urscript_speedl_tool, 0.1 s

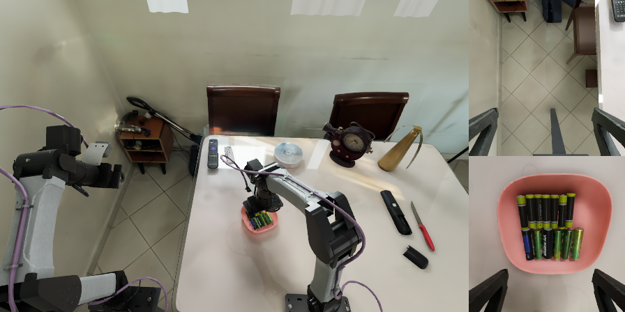R 106 799 397, 0 100 0, 92 0 39, 78. L -389 580 402, 1 88 48, 100 2 -5, 90. Camera 885, 0 76 64, 100 0 0

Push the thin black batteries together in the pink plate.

speedl(in_tool([0.000, 0.000, 0.000, 0.00, 0.00, 0.00]), a=5) # right
rq_move(31) # right
speedl(in_tool([0.000, 0.000, 0.000, 0.00, 0.00, 0.00]), a=5) # left
rq_move(0) # left
